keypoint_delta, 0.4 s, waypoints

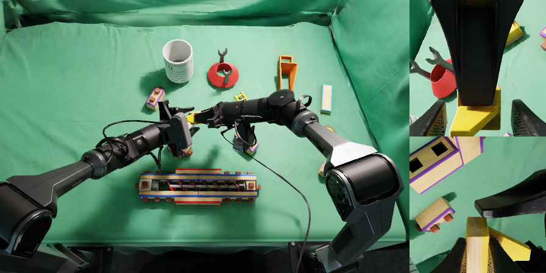R 1 719 354, -85 51 15, -47 -61 -63, 15. L -25 723 348, 70 43 57, 24 61 -75, 48. Camera 851, 1 92 38, 100 -1 0

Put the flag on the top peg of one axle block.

R500500500493491491507509510 L500500500490473533511527466
